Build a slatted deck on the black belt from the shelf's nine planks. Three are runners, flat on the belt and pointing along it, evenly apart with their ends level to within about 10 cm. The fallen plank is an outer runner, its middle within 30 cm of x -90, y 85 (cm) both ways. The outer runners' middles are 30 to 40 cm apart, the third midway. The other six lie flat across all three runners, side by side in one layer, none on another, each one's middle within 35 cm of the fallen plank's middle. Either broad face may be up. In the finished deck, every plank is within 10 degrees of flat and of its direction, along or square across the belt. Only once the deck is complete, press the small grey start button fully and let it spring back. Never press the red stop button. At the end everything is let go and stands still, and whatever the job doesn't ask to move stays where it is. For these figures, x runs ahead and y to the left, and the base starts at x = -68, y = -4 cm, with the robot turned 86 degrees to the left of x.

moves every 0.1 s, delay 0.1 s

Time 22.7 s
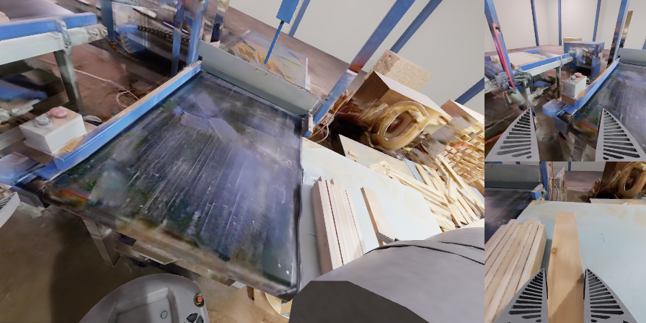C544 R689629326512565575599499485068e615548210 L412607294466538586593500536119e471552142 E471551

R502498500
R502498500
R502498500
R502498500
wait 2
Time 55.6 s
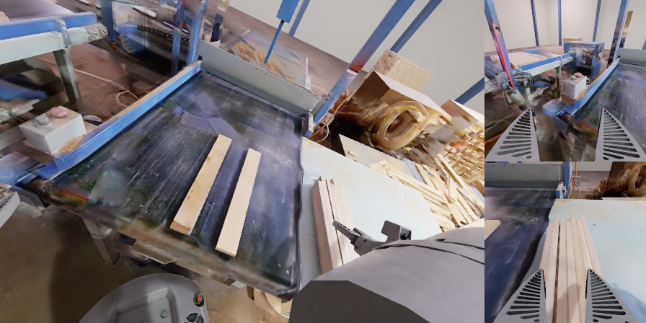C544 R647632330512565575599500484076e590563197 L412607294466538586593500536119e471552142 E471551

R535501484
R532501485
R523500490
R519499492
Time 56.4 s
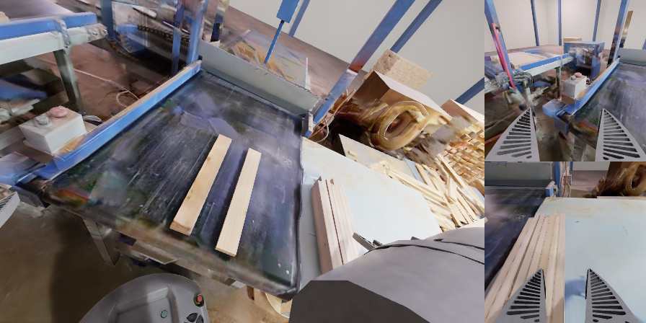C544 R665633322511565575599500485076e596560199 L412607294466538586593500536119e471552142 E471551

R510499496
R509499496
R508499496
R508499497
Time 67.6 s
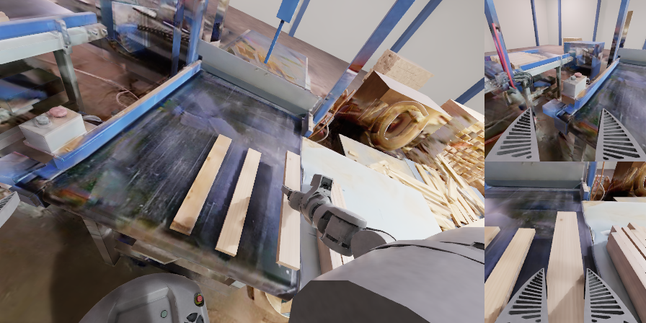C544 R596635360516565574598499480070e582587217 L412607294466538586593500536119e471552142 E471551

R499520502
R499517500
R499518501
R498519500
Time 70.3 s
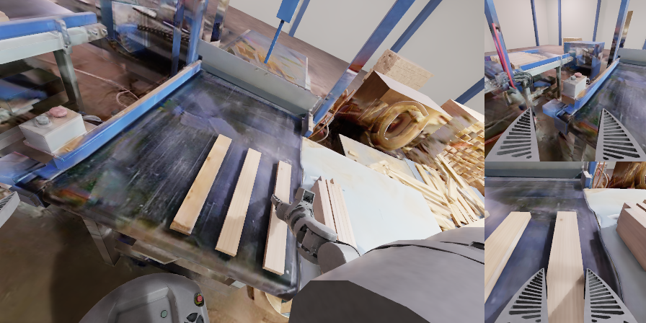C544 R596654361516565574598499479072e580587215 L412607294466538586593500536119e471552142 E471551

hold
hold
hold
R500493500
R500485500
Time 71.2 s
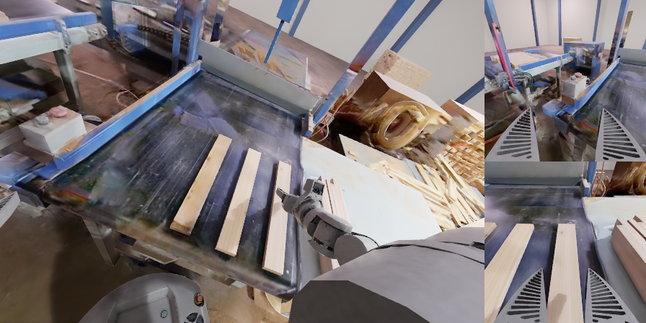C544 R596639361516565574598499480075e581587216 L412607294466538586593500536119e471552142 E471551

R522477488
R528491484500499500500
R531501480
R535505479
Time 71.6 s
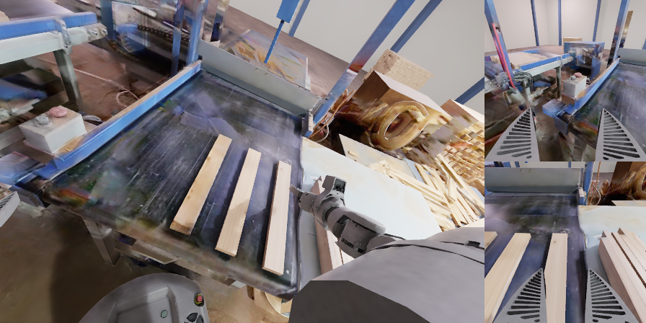C544 R605630357515564576598500481075e585583213 L412607294466538586593500536119e471552142 E471551

R536505479498500500500
R536505479
R535505479499500499500
R536504479
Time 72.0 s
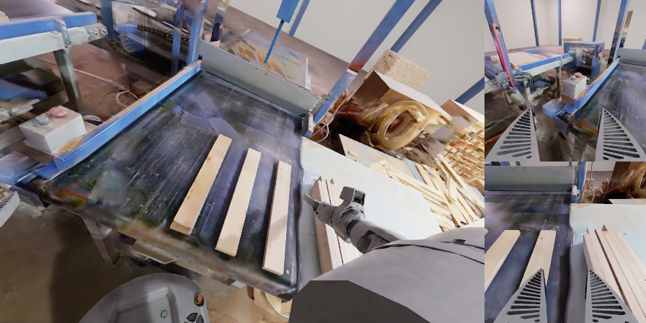C544 R618630351514564575598500482075e589576207 L412607294466538586593500536119e471552142 E471551

R537504479499500500500
R537504480
R537503480499500499500
R536502480
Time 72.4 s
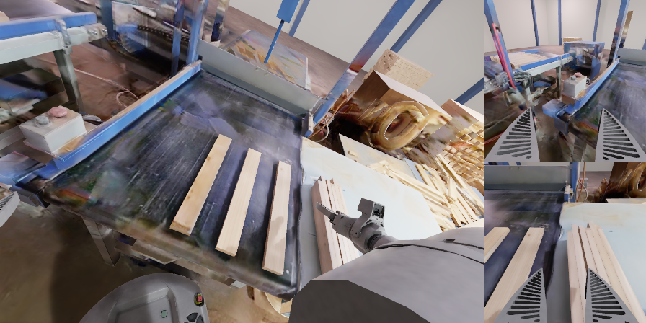C544 R632631344513564576599500483075e591570203 L412607294466538586593500536119e471552142 E471551

R536503480499499499500
R536503481
R537502481
R536501481
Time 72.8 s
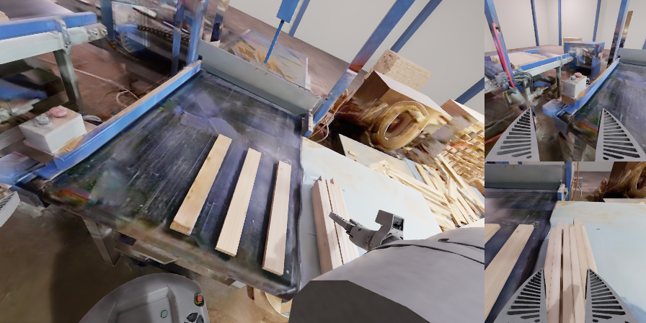C544 R645632338512564576599500484075e594565201 L412607294466538586593500536119e471552142 E471551

R534501482499499500500
R530501485
R525501488
R519501490
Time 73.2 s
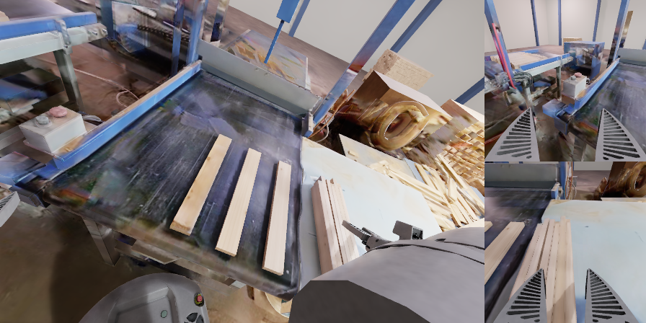C544 R657632332511565575599501486075e597562201 L412607294466538586593500536119e471552142 E471551

R517500491
R515500493
R512500494
R510499495
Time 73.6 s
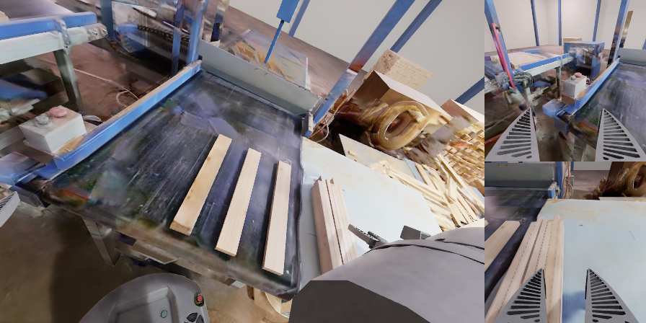C544 R662633330511565575599500486075e599562202 L412607294466538586593500536119e471552142 E471551

R509499495
R507499496
R507500496
R508500496
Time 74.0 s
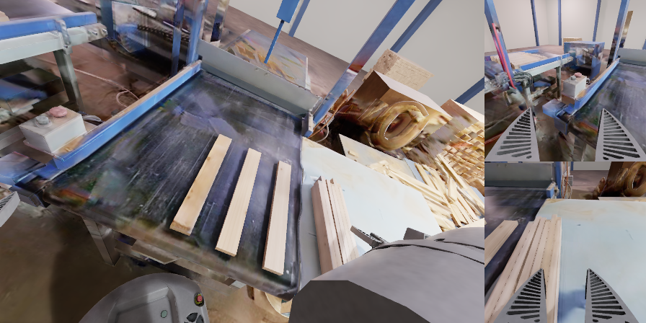C544 R664633328511565575599500486075e599562202 L412607294466538586593500536119e471552142 E471551

R508499496
R507499497
R505499498
R503499498
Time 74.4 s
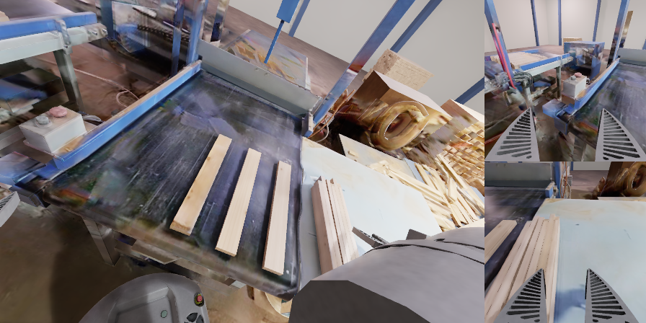C544 R666633328511565575599500486075e600561202 L412607294466538586593500536119e471552142 E471551

R503499498
R503499498
R503499498
R502500499
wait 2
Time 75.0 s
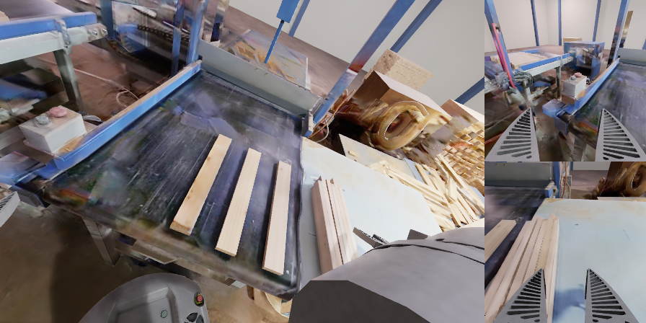C544 R667633327511565575599500485075e600561202 L412607294466538586593500536119e471552142 E471551

hold
R501504500
R502509500
R499512495
R496511491
R501507492
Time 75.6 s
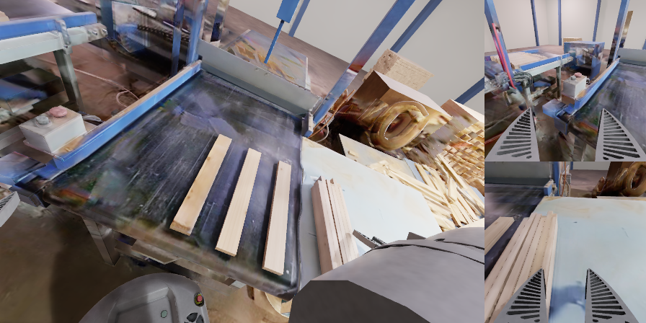C544 R668635326512565575599499486075e600562203 L412607294466538586593500536119e471552142 E471551

R505504496
R511504497
R516504496
R517505496
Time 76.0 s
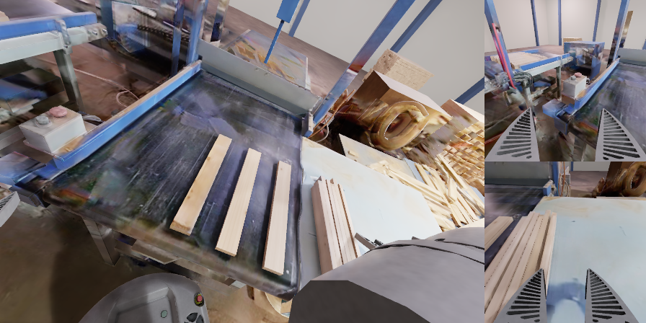C544 R671636324511565576599500486075e600562203 L412607294466538586593500536119e471552142 E471551

R513505498
R509504499
R504502501
R506496502
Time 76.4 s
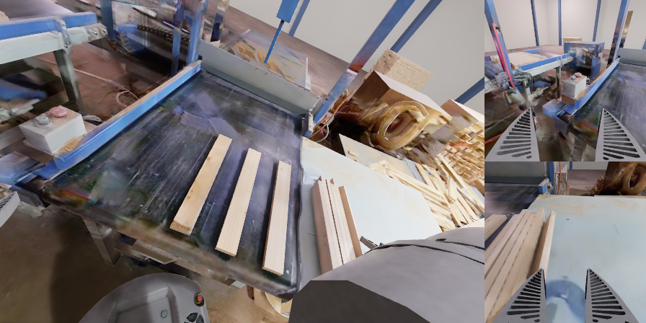C544 R677637322512565575599499485075e602562205 L412607294466538586593500536119e471552142 E471551

R510491502
R506494501
hold
hold
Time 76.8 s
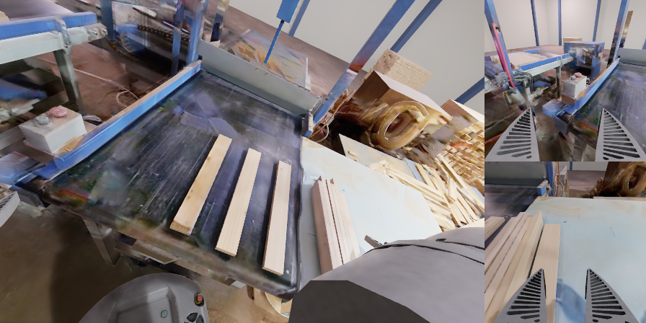C544 R680635323512565575599499485075e604562207 L412607294466538586593500536119e471552142 E471551

hold
R496505503494499501540
R494509505488499502540
R492511508484500503526
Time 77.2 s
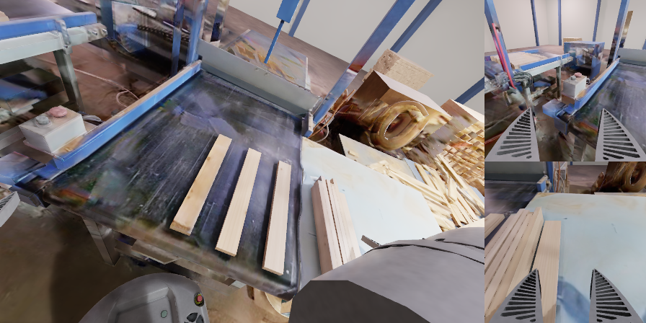C544 R679637323510571570599500486111e608559209 L412607294466538586593500536119e471552142 E471551

R490513508481500503509
R489514508480499503500
R490514509480499503500
R493517507483500502500
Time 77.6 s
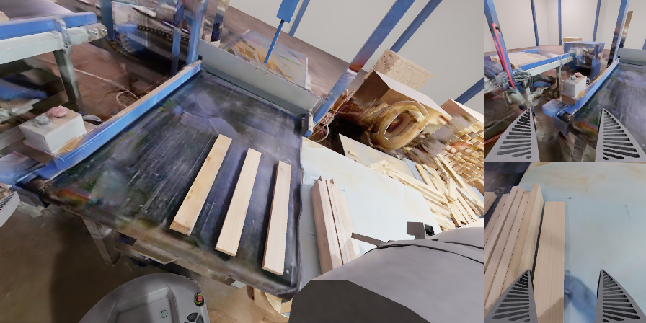C544 R675642325507586551599501485118e618554219 L412607294466538586593500536119e471552142 E471551

R494517506488499501500
R495516505492499501500
R497513505497500501500
R499511503
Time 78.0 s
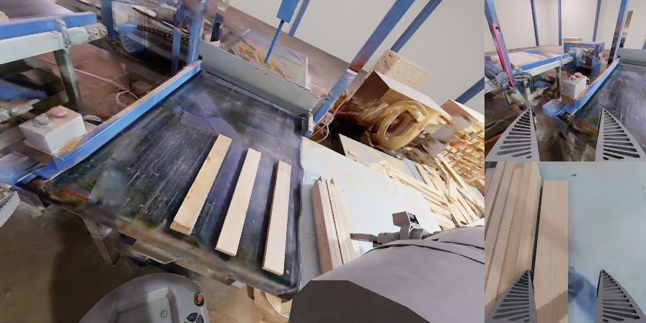C544 R673648327505593537599500486118e624552231 L412607294466538586593500536119e471552142 E471551

R500510502
R500507502
R503504502
R506503501
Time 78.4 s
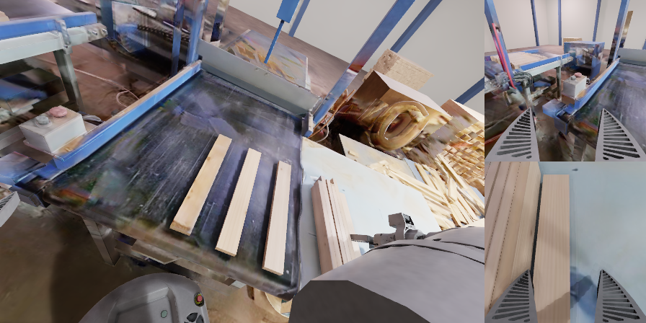C544 R673651327505593536599500485118e624553232 L412607294466538586593500536119e471552142 E471551

R504502501
R500503501
R497504501
R497503502
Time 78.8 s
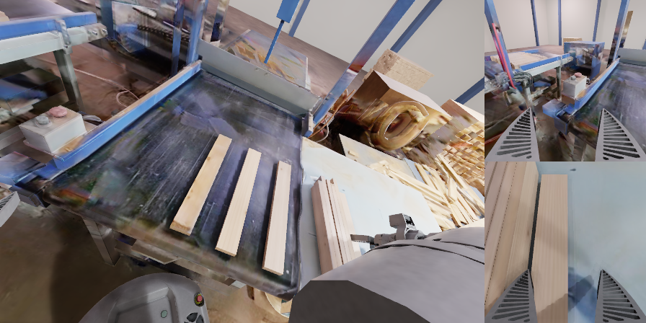C544 R674651327505593537599500485119e624553232 L412607294466538586593500536119e471552142 E471551

R498502501
R498502500
R499502500
R499502500
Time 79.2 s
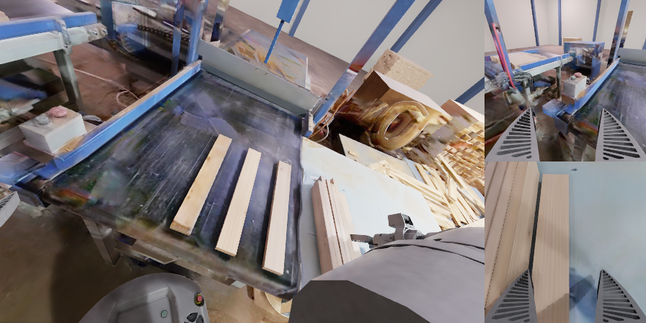C544 R674652327505593537599500486119e624554232 L412607294466538586593500536119e471552142 E471551

R499502501
hold
hold
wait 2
R500500500500500500460
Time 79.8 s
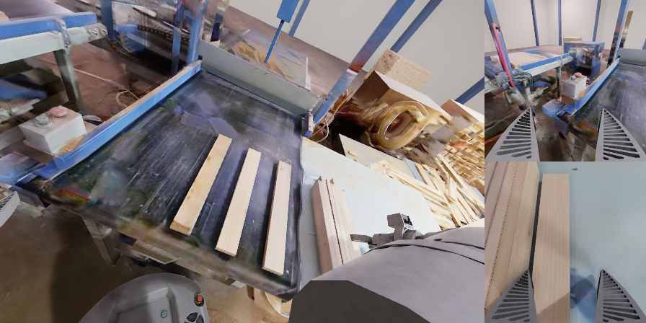C544 R673652327505593537599500486119e624554232 L412607294466538586593500536119e471552142 E471551

R500500500500500500460
R501500499499500499460
R501500499499500500460
R500500500500500500460
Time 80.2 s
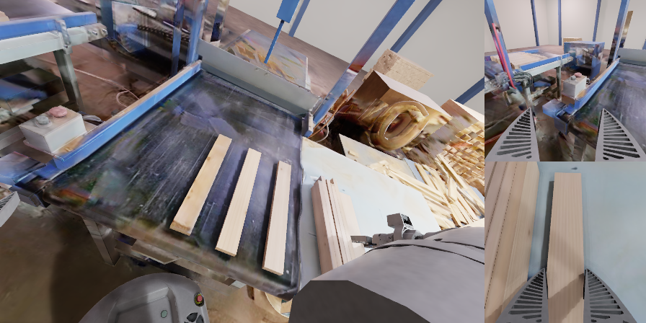C544 R673652327505593536599500485067e624554232 L412607294466538586593500536119e471552142 E471551

R500500500500500500460
R500500500500500500460
R500490501
R500480500
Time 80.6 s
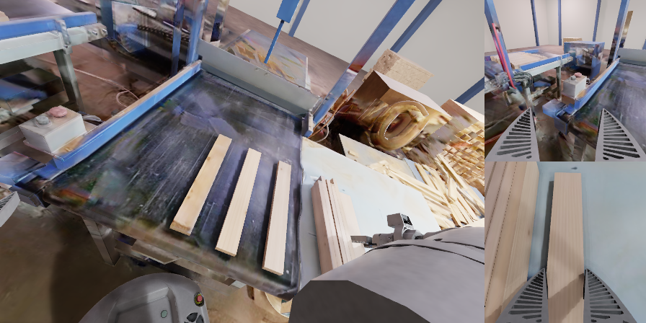C544 R674651327506593536599500485067e624553232 L412607294466538586593500536119e471552142 E471551

R499465500
R498457498
R498458497
R498463496
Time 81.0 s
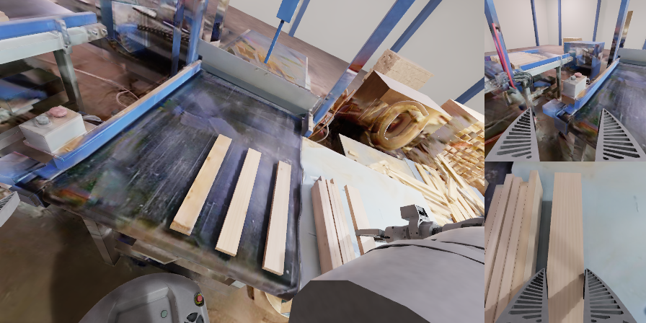C544 R674637328506593537599500485067e626548231 L412607294466538586593500536119e471552142 E471551

R498479497
R498494497e502490497
R498499499e501493497
R502499500
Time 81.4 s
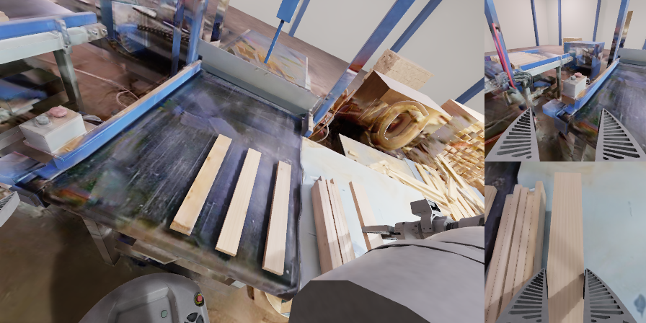C544 R673630327505593536599500485067e627544231 L412607294466538586593500536119e471552142 E471551

hold
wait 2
R493499506500497500490
R485499512500494500490
R476500519500491500490
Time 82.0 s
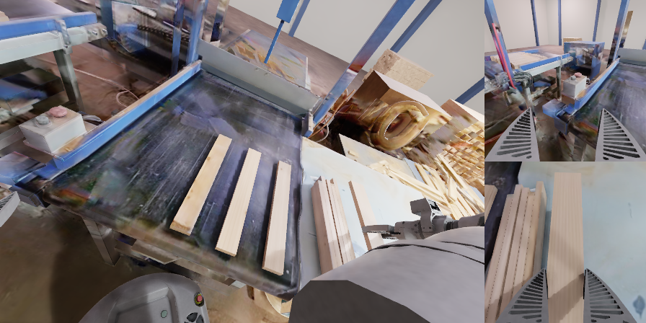C544 R672629328505593536599500487067e627542231 L412607294466538586593500536119e471552142 E471551

R472501521500489500490
R469501523500488500490e505489509
R469501523500489500490e505489511
R470501522499489500490
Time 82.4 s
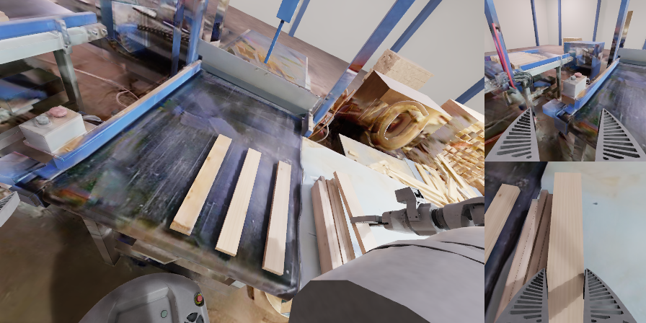C544 R661629337499593537600500502067e628540234 L412607294466538586593500536119e471552142 E471551

R470501522499489500490
R469501523500488500490
R469501522500488500490
R469501522500488500490
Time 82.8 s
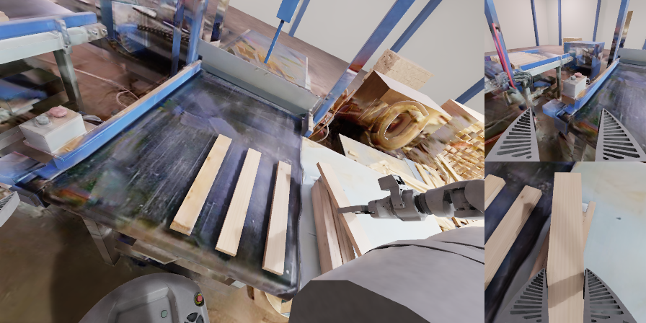C544 R649629346494593537599500517067e630538240 L412607294466538586593500536119e471552142 E471551

R469501522500488500490
R469501522499488500490
R469501522499489500490
R470501523500489500490
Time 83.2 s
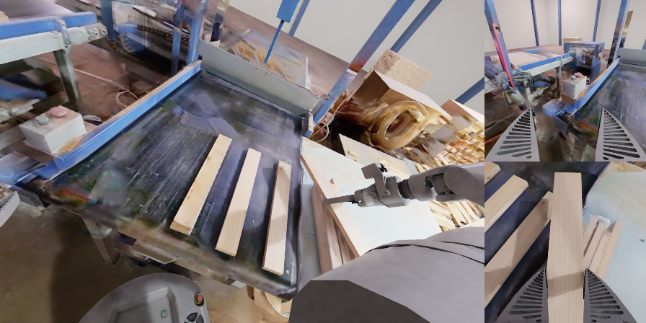C544 R637629355488593535595500532067e631537248 L412607294466538586593500536119e471552142 E471551

R470501523500489500490
R470502522499488500490
R470501522499488500490
R470501522500489500490
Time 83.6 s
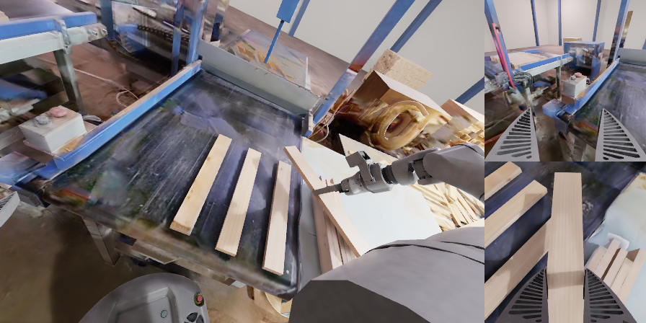C544 R625629364483593533588500547067e631536257 L412607294466538586593500536119e471552142 E471551

R469501523500489500490
R470501522500489500490
R470501522500488500490
R470501522499488500490
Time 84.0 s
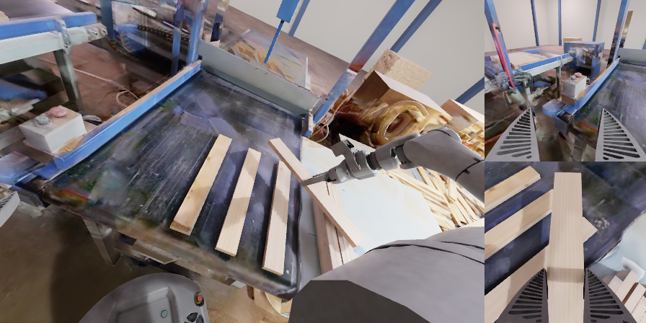C544 R613629374478593530580499560067e629536268 L412607294466538586593500536119e471552142 E471551

R469502522499489500490
R469501522500489500490
R469501522500488500490
R470502521499488500490
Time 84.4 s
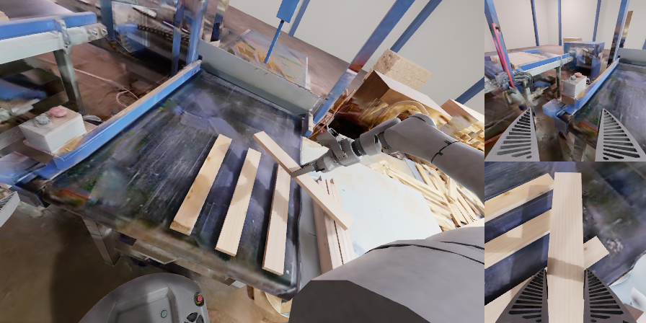C544 R602629383474593526570499572067e625536278 L412607294466538586593500536119e471552142 E471551

R469502522499489500490
R469501522500489500490
R465484537503489502490
R460478547504487502490e482527541
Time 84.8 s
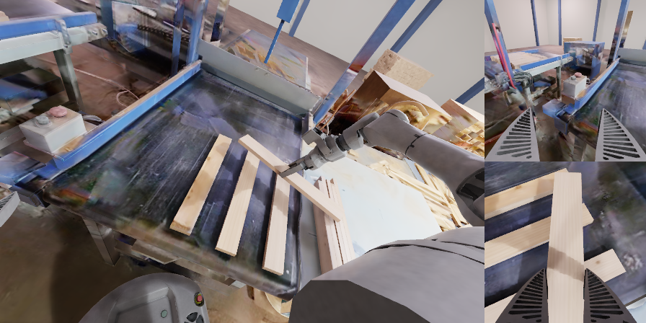C544 R593635385472594518559502581067e620541288 L412607294466538586593500536119e471552142 E471551

R452477553504485502490e476530550
R457475550505486502490e477526545
R448474555505484502490e469530552
R450473550505486503490e472524547
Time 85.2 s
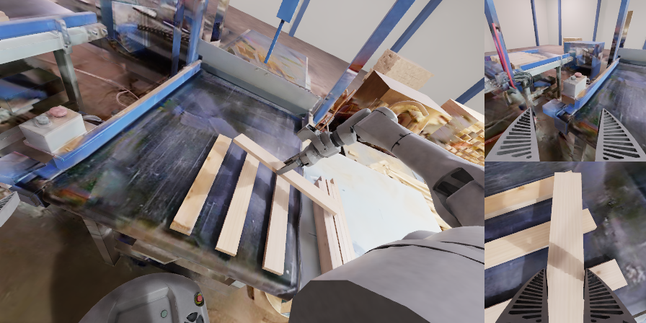C544 R590636389471594516554502584067e617547292 L412607294466538586593500536119e471552142 E471551

R443472553504484503490e464525553
R450472547505487503490e469517545
R447472548505485503490e464514547
R447473548505485503490e460510548
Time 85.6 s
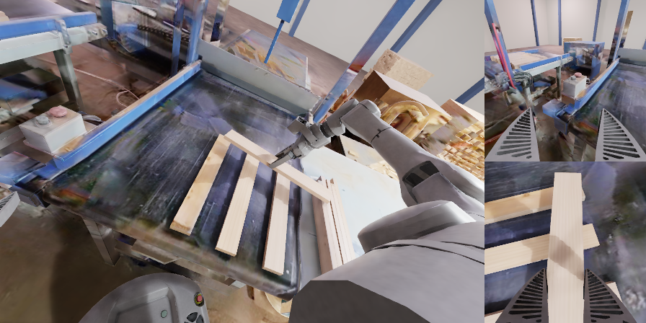C544 R580636397469594512543502590067e610554302 L412607294466538586593500536119e471552142 E471551

R451476545504486503490e462502545
R456479539504488503490
R466490534504491502490
R471503528502492502490
